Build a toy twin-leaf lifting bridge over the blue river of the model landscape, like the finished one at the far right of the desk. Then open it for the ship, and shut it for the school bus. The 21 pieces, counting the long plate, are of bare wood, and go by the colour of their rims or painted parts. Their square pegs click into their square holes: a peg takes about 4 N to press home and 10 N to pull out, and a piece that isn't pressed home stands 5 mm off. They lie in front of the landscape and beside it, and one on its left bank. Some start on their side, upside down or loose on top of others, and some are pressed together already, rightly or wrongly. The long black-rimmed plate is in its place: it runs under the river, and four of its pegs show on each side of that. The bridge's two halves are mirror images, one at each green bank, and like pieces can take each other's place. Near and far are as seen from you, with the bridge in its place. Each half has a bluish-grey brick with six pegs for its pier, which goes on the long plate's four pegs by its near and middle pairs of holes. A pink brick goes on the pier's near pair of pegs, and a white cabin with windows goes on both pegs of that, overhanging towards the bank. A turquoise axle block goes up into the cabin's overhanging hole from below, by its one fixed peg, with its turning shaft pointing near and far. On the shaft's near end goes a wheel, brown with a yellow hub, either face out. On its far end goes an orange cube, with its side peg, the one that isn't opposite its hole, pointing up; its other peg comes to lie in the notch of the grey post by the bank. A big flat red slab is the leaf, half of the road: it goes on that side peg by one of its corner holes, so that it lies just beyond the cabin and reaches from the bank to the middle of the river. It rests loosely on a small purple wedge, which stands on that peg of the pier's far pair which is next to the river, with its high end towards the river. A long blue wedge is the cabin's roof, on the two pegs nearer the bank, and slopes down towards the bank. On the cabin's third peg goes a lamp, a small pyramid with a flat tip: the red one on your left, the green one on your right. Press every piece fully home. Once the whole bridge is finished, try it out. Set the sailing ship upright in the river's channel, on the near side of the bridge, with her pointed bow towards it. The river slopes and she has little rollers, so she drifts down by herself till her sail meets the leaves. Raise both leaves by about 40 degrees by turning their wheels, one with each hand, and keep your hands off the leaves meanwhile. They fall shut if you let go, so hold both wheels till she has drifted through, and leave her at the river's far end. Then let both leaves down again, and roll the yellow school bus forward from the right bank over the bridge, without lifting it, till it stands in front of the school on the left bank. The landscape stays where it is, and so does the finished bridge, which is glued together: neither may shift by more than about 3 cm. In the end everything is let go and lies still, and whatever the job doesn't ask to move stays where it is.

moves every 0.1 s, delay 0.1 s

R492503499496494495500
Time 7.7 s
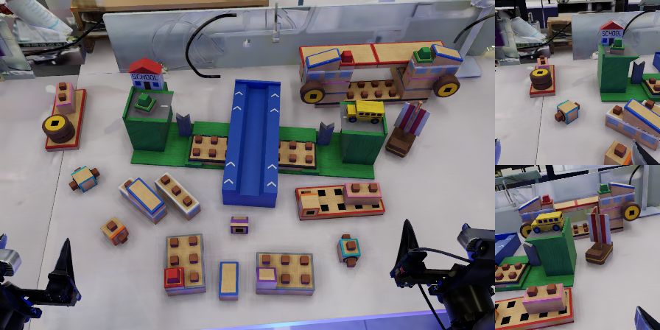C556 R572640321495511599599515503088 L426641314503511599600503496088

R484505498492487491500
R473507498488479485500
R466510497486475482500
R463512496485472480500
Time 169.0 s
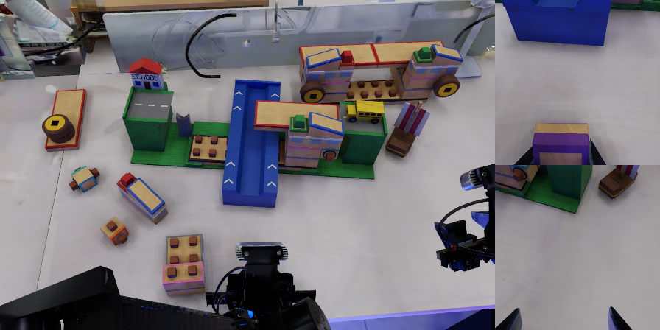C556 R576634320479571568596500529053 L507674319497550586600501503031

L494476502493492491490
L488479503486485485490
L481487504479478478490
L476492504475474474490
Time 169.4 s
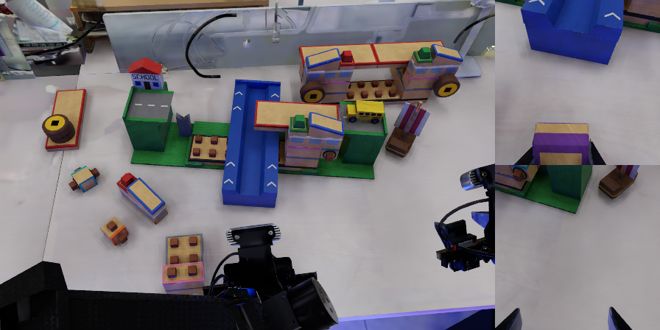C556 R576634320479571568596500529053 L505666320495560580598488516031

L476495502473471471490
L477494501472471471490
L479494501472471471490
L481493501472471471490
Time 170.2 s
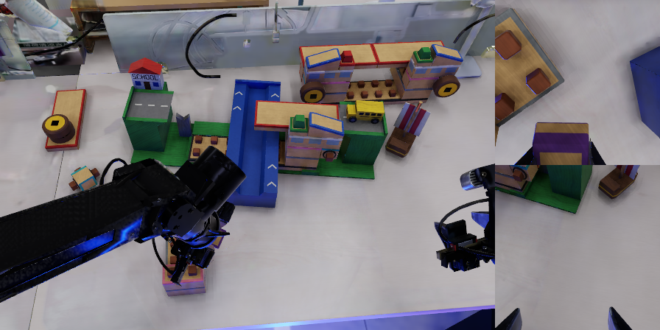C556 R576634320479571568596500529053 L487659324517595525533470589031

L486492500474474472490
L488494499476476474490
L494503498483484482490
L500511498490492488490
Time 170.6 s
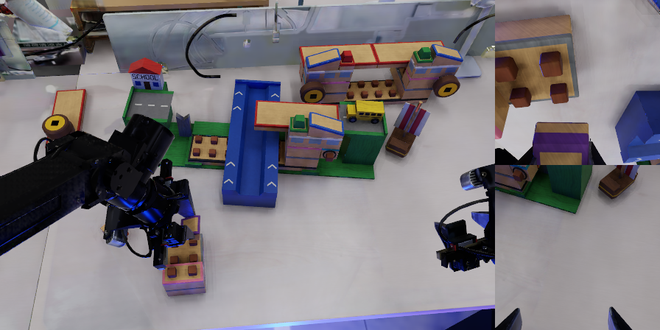C556 R576634320479571568596500529053 L480657326542590509494493600031

L503509499495497493490
L503503499497499496490
L504499499
L503499499
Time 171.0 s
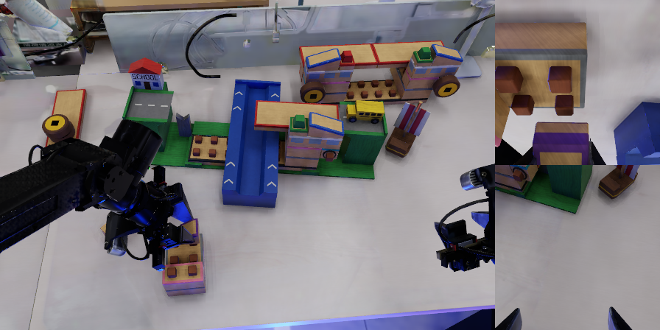C556 R576634320479571568596500529053 L480660325548587506489499599031

L502499499
L502499499
L502499499
hold
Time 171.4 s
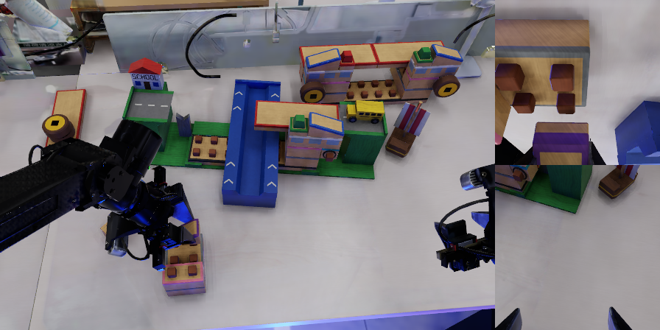C556 R576634320479571568596500529053 L480660325549587505489500599031

hold
hold
L501504500
L501508501500499501490
L501507500
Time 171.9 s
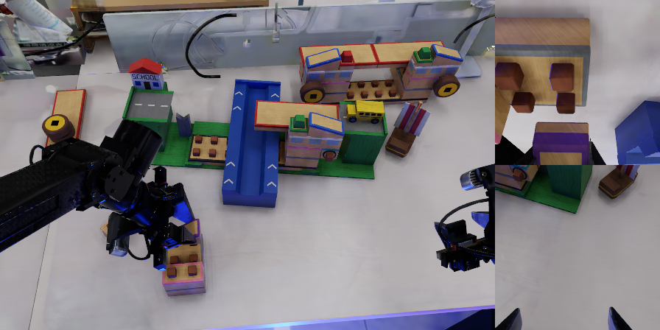C556 R576634320479571568596500529053 L481661325550587505489501599031

L499505500
L499504500
L499503500
L499503500
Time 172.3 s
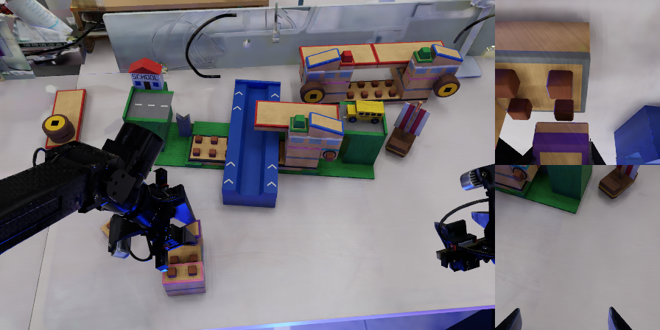C556 R576634320479571568596500529053 L481662326550586505488501599031

L498502500
L498502500
hold
hold
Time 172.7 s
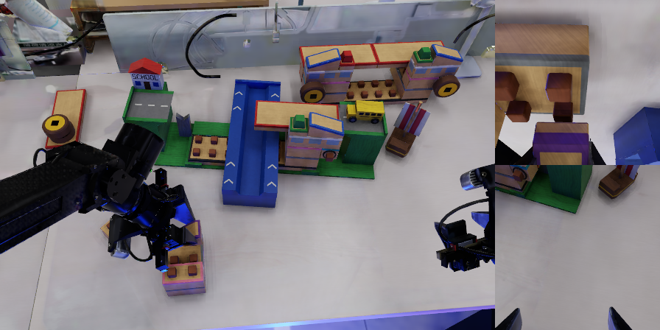C556 R576634320479571568596500529053 L481662326549587506488501599031

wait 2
L501501499
L501502499
L501503499
L500503500
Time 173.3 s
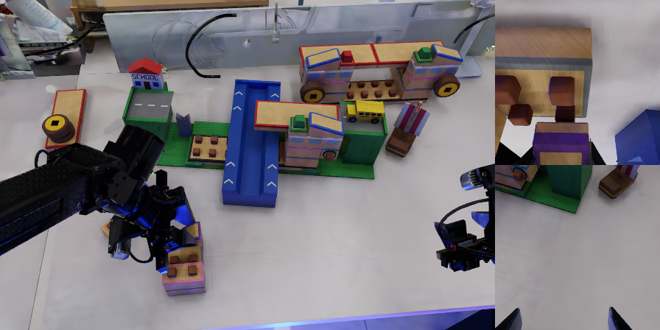C556 R576634320479571568596500529053 L481663325549587506488500599031

L500502501
L500502501
hold
L500502501
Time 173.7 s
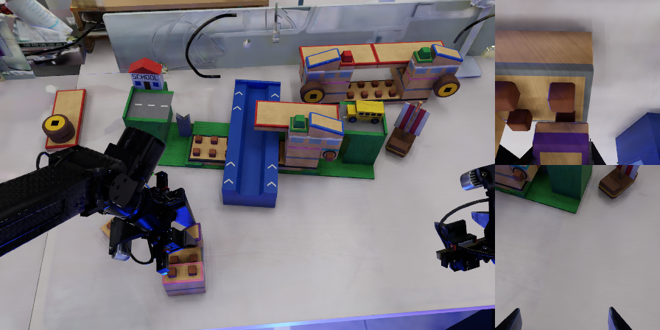C556 R576634320479571568596500529053 L481664325549587506488500599031

hold
L499502501
L499503500
L500504500
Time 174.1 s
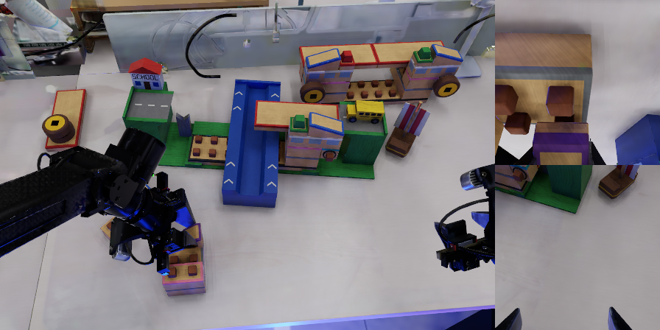C556 R576634320479571568596500529053 L481664325549587506488500599031

L499505500
L498506499500500501490
L497507499
L495509498499500503490
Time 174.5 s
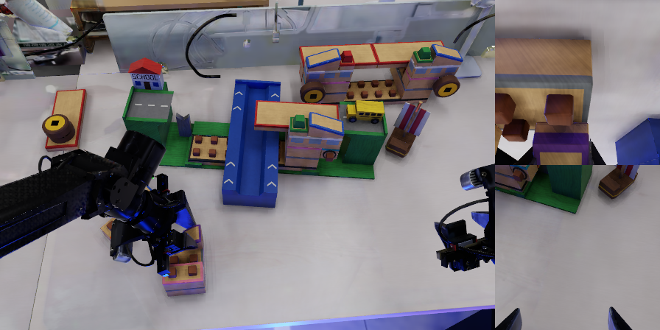C556 R576634320479571568596500529053 L481666325549587506488500599031

L494510498498499503490
L494511497498499503490
L493512496497499504490
L492513495497499505490
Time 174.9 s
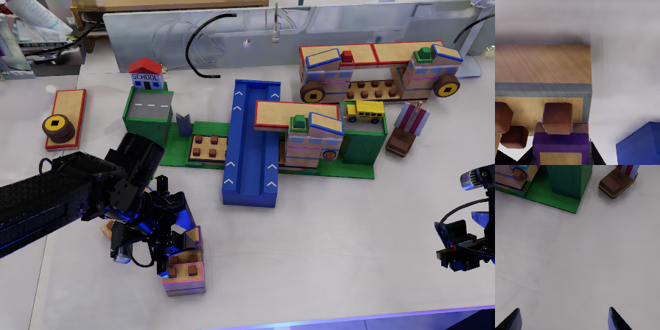C556 R576634320479571568596500529053 L481666325550587506488500599031

L500500500500500500490
hold
L499502499
L498502500
L498501500500500501514
L498499500500500501510
L498500500500500501507
L500499499
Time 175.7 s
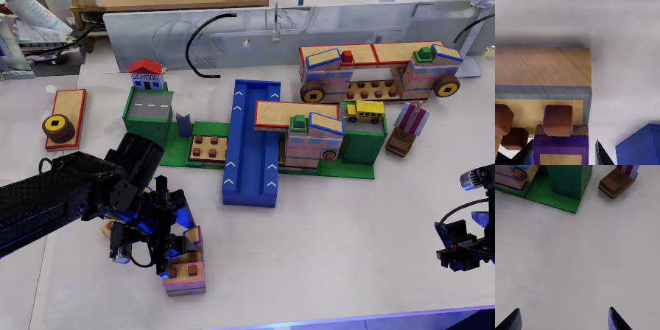C556 R576634320479571568596500529053 L480667325549587506488500599040

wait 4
L492485499
L484471498
L488477499
L496491498
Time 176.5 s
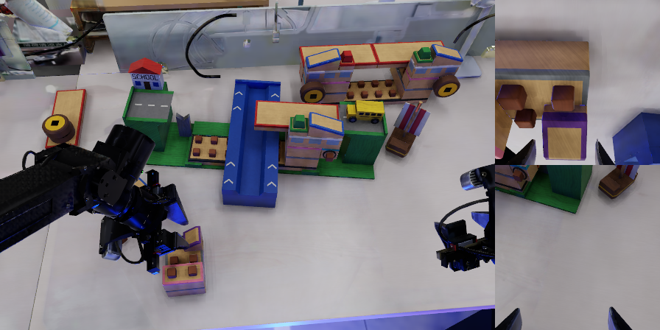C556 R576634320479571568596500529053 L476660325548587507487499599040

L501499497
L502499499
L502499499
L502499499
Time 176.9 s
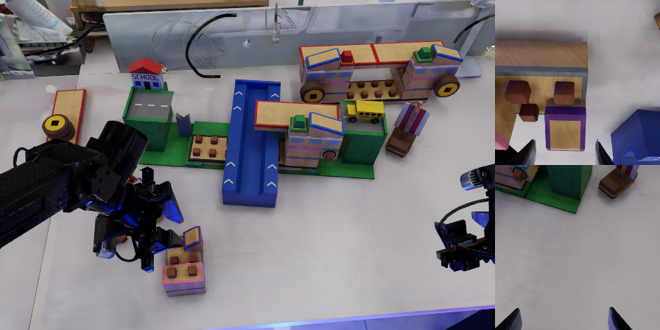C556 R576634320479571568596500529053 L476660325548587506487500599040

hold
hold
hold
hold
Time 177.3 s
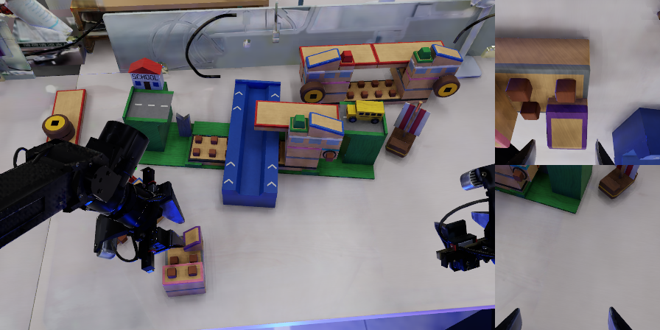C556 R576634320479571568596500529053 L476660324549587506487501599040

L488493505500496500523
L477487510500494500523
L462485520500489500513
L454488525500487500500
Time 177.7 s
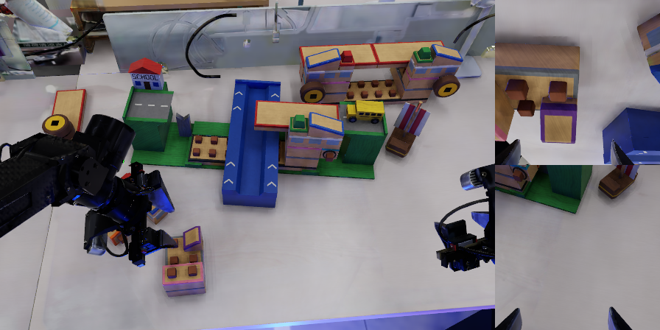C556 R576634320479571568596500529053 L469656328549587509480501598062

L448492527500485500500
L447495528500485500500
L446499529500485500500
L446502529500485500500
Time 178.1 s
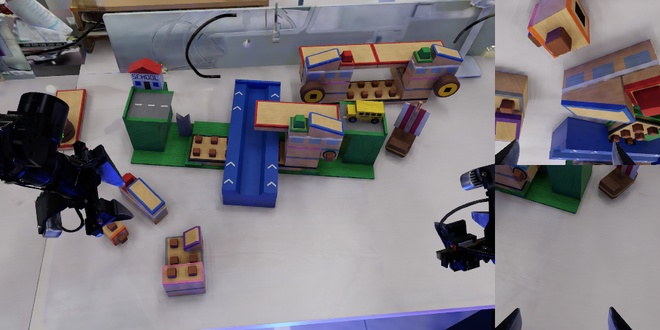C556 R576634320479571568596500529053 L450654338546587519462500592062

L447505529500485500500
L447507529500485500500
L451510528500486500500
L454513527501486500500
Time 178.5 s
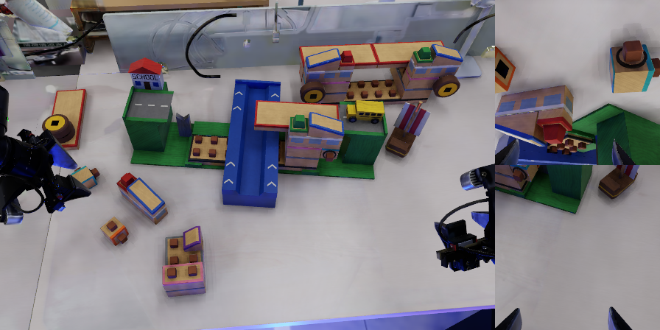C556 R576634320479571568596500529053 L428656348541587527444501583062

L472516521501490500500
L487517516501494500500
L496510510
L498503505
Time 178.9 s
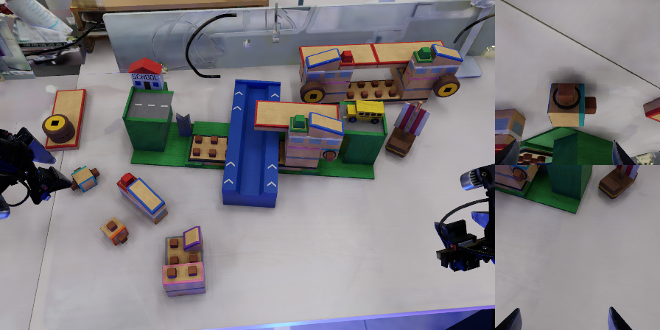C556 R576634320479571568596500529053 L418662355538587532435500576062

L498500502
L498500501
L499500501
hold
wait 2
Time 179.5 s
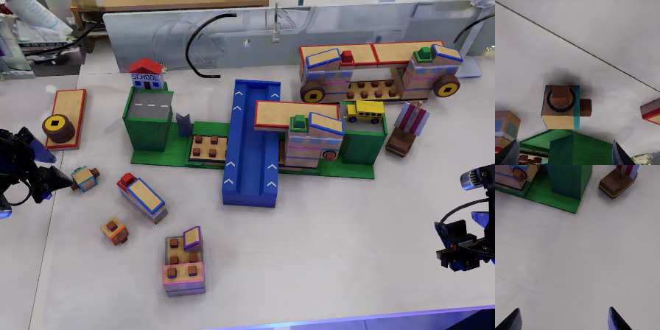C556 R576634320479571568596500529053 L418663356538587533434500576062

hold
L504510504
L509520507
L511526509
L510525510
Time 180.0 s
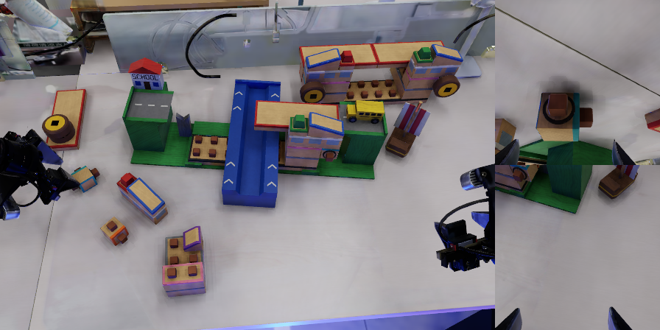C556 R576634320479571568596500529053 L420667358537587533435500576062

L508520509
L506516507
L503508504
L501503501
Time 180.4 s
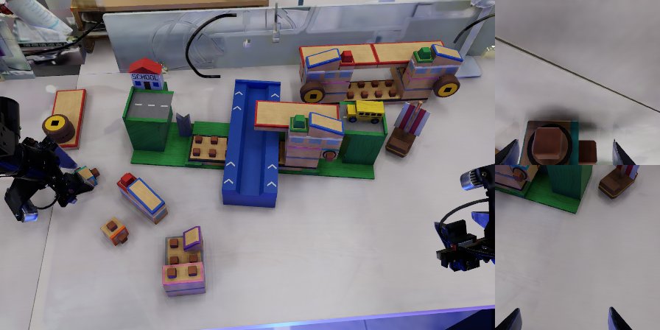C556 R576634320479571568596500529053 L423674360537587533434499576062

hold
hold
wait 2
L500501500499500500460
L500500500499500500460
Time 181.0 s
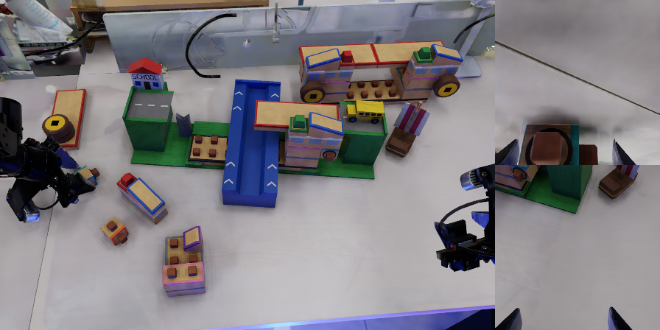C556 R576634320479571568596500529053 L423675361537587533434499575056

L500500500499500500460
L500500500500500500460
L500500500500500500460
L500500500500500500460
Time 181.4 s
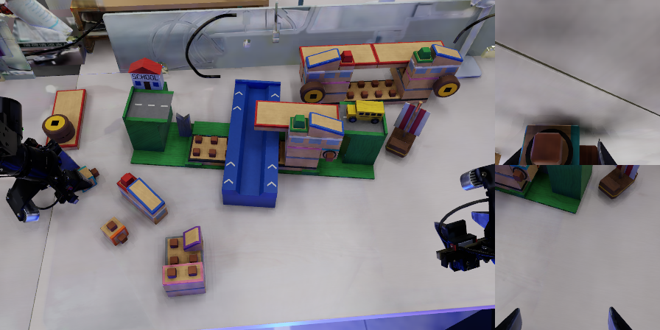C556 R576634320479571568596500529053 L423675361537587533434500575043

R487500499500498503500 L501490499
R473501499499495507500 L502480497501501500490
R459501499498493511500 L509470487505506500490
R451502499498492513500 L516466477510512500490
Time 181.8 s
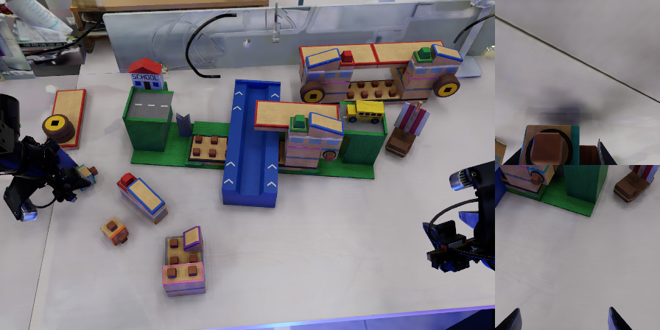C556 R569634320472570566594505534053 L424671359537587533435499576043

R447501498498492515500 L527470467514519499490
R446500499497492516500 L533474464517522499490
R445500500497492516500 L537475466519525499490
R444500500497491516500 L539475469521526499490
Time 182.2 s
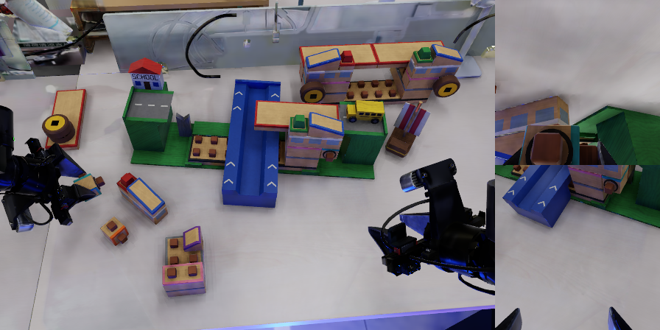C556 R548635318451565558586523546053 L434660347545581538452486587043

R444498499498491517500 L541476470521526499490
R444497499498491517500 L543477471522526498490
R443497500498491517500 L545478474522526498490
R443497500498491517500 L546479476522527499490
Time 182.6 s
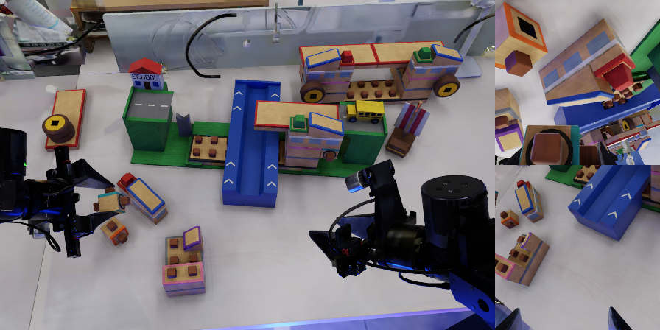C556 R527635317432556547572541556053 L450652335558571540482463591043

R446496500499492516500 L547480478523527499490
R450496501499492515500 L547481479523527498490
R461498504500495510500 L549483483523527498490
R470501505500497507500 L550483485523527498490
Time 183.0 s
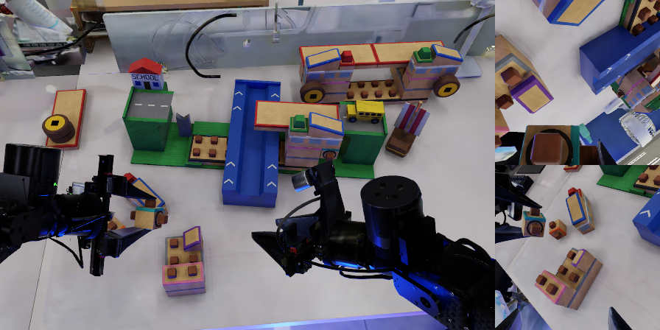C556 R507636316418545537557555561053 L468646326571561535512441580043

R484499505501500504500 L550486489522525498490
R494496504 L548488492521524498490
R499496503 L540490498518520498490
R500498502 L532491501516516498490
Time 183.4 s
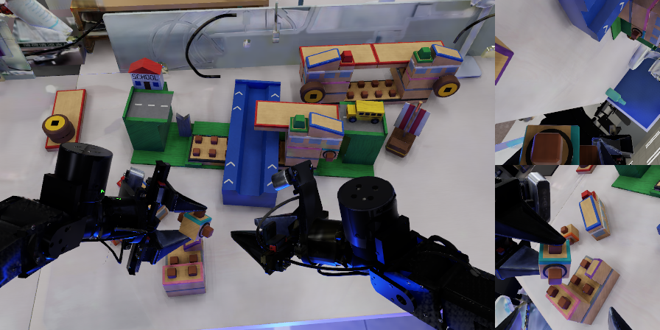C556 R501637317416541535554557562053 L489642322581553524535423554043

R500498501 L518494502510509498490
R500498501 L508494502506504498490
L503494501503502498490
L502494501503502498490
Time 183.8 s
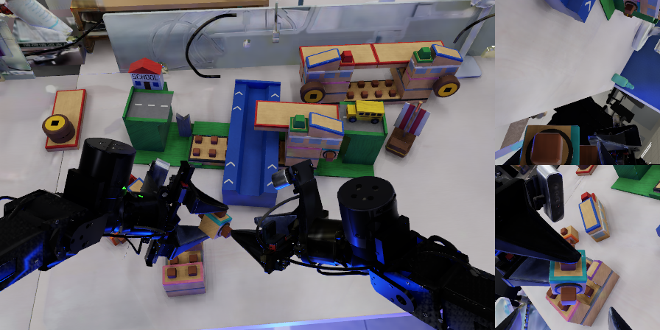C556 R501636317416541536554557562053 L493642323583552521538420546043

L502495501503502498490
L502495501503502499490
L502496501
L501498500
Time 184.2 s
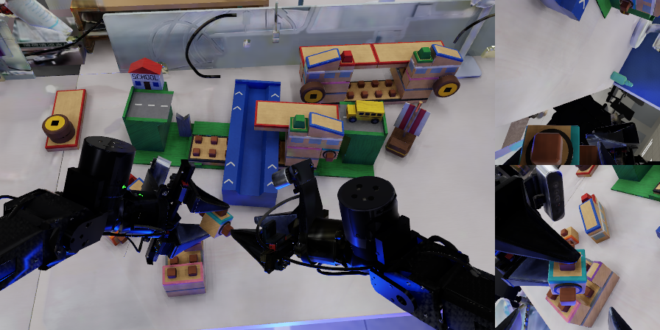C556 R501636317416541536554557562053 L493641323583551521538419544043

hold
hold
R491505504
R482509508499499501500
R478511511
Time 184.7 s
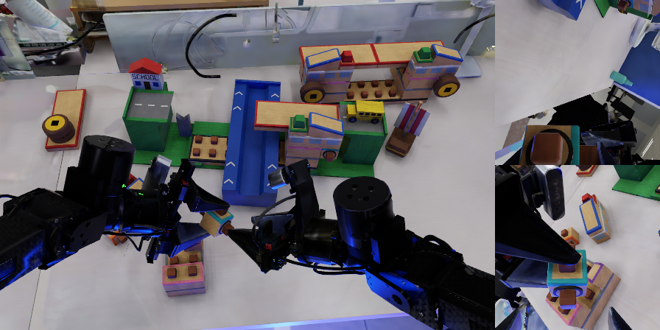C556 R499637318416541535554557562053 L493641323584550521538418544043

R478509511
R482506509
R486505508
R492502505
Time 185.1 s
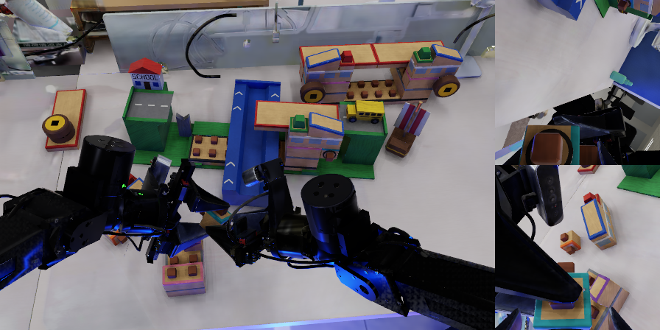C556 R491641321415541534553558562053 L493641323584550521538418543043

R497500502
hold
hold
hold
R500500501500500500460
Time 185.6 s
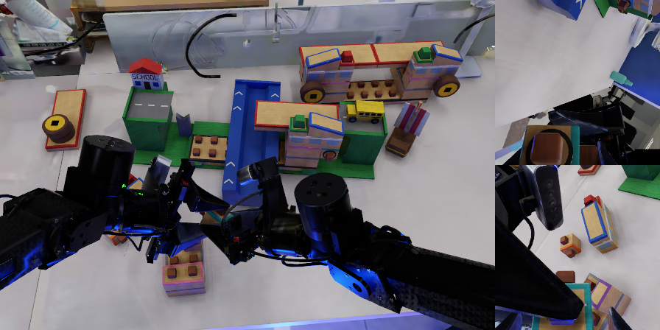C556 R490642322415540535553558562053 L493641323584550521538418543043

R500501501500500500460
R500500501500500500461
R500500500500500500469
R500501500500500500469
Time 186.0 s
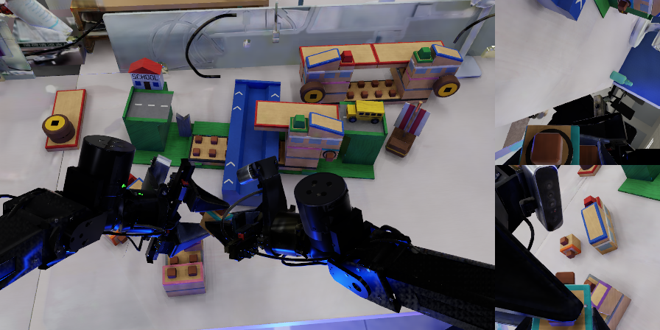C556 R490642322415540535553558562031 L493641323584551521538418543043

R500500500500500500469
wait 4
L500500500500500500520
L500501500500500500520
L500501500500500500516
hold
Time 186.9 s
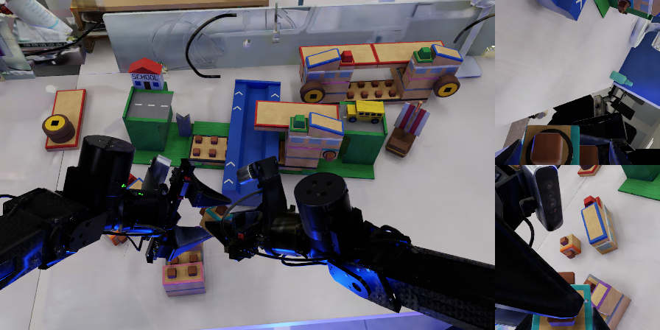C556 R490642322415540535553558562031 L493641323584551521538418543060

hold
hold
L487494498499500501500
L474487497
R506506501501501499490 L466492502497498508500
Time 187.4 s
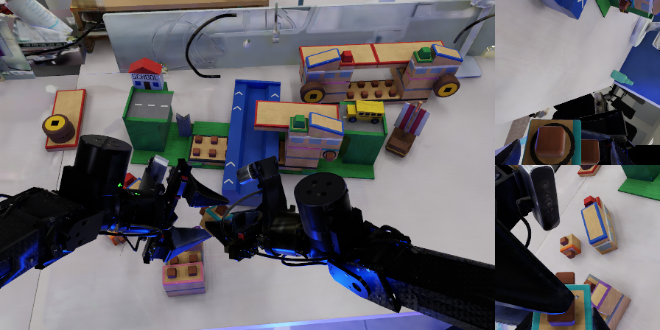C556 R490642322415540535553558562031 L489638323583551522538419544061

R512512503502502497490 L465501507495496515500
R514522503507506490490 L465517515491494523500
R513527504513509484490 L466528522488492529500
R513533504518512479490 L466533524487492531500
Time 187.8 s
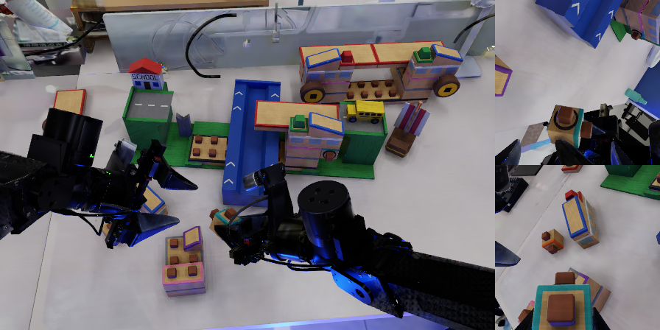C556 R494648323421545541561551561031 L478639328571567522550431552061

R515536506521515476490 L464531523487491532500
R515536506520515476490 L463530523487491532500
R515533507519514478490 L463529523487491532500
R511527506514510485490 L464527521488491531500
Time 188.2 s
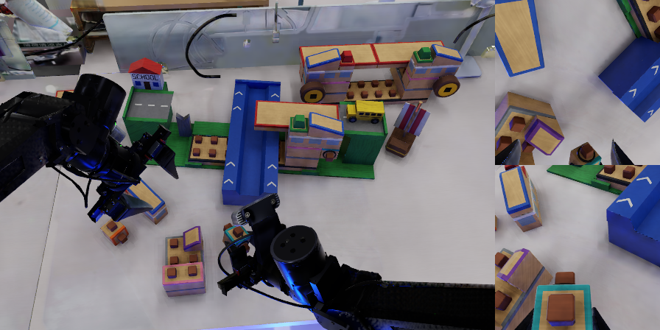C556 R498662324444552564580515558031 L467650339538591515564462567061

R508523504509506491490 L465525519488491530500
R504511503505503497490 L470519514490493524500
R502503501503501499490 L475515508491494520500
L484507502494496512500
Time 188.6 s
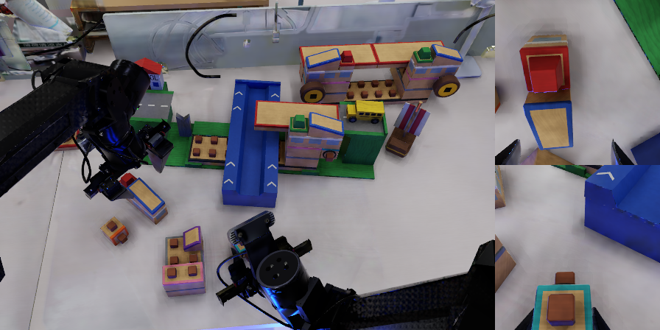C556 R500669325454551573585501553031 L457659348508600504565492575061

R502501499 L490502497497498507500
R502501499 L494499495498499504500
R502501499 L494499496499499503500
L494500496499499503500
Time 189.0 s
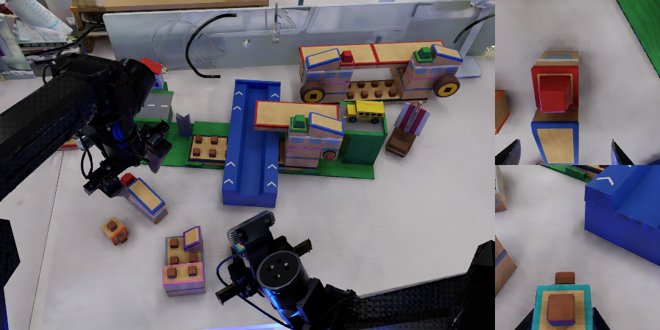C556 R500669325454550573585501553031 L455660348502600501564498577061

L494500497499499503500
L496499497
L497499498
hold
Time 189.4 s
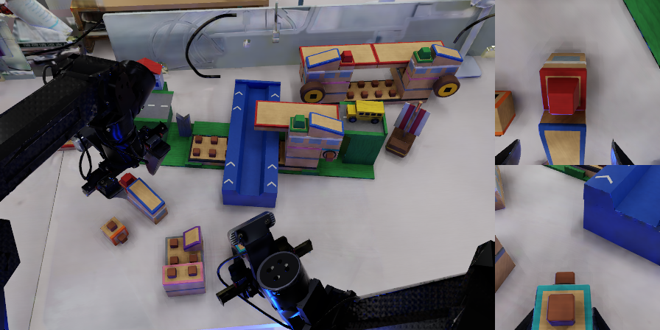C556 R500669325454550573585500553031 L454660347500600500564500577061

hold
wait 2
R501504500
R501509499
R501510500
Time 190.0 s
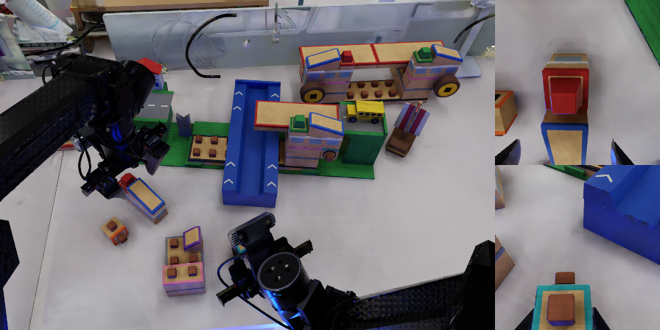C556 R501671324454550573585500553031 L453660347500600500564500577061

R500507501
R500504501
R500504501
R500503501
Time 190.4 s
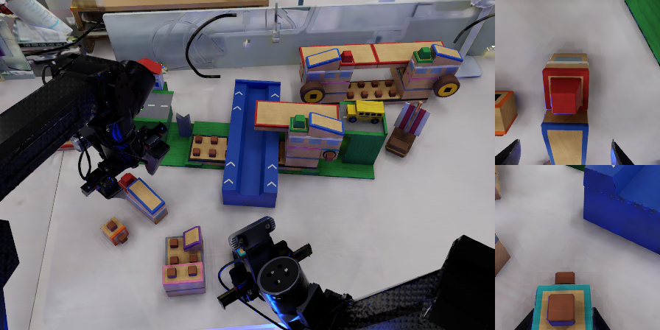C556 R501673324454550574585500553031 L453660347500600500564500577061

hold
hold
hold
R500501500499500500524
R500500500499500500524
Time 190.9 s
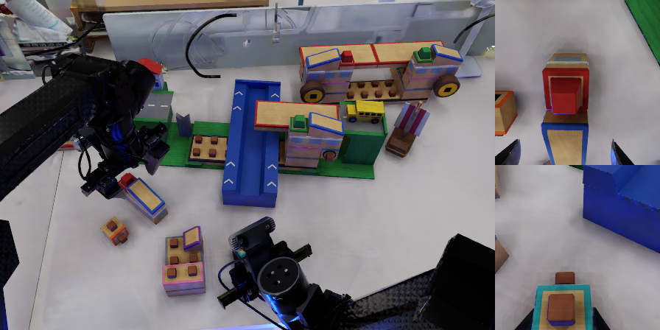C556 R501673325454550574585500553033 L453660347500600500564500577061

R500501499499500500519
hold
hold
hold
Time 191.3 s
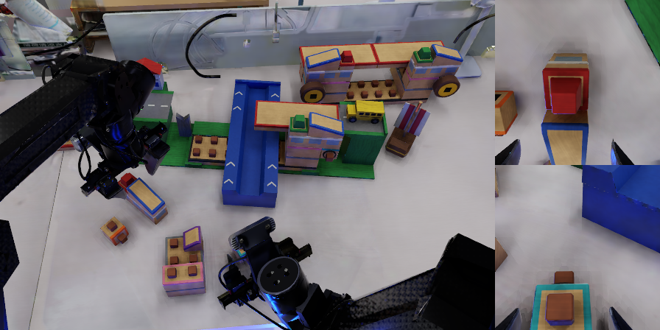C556 R501674325454550574585500553054 L453660347500600500564500577061

hold
hold
hold
L500511501
L500522501
